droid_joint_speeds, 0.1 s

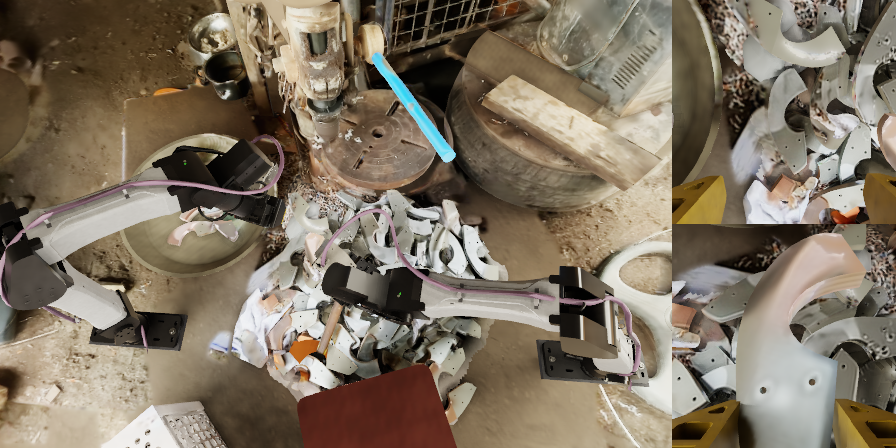R joints 82 128 101 -26 22 18, 142 49 234, 45 49 -74, 81 -58 11, 38. L joints -50 97 81 -55 -3 -34, 250 212 296, 24 -22 -94, -29 -94 14, 62. Camera -81 0 1021, 39 7 -92, 7 -100 -4

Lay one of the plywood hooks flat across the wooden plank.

[-0.07, -0.73, -1.23, 0.41, 0.37, 0.39, 1.00, 0.71, -0.23, -0.54, 0.27, 0.44, 1.14, 0.35]
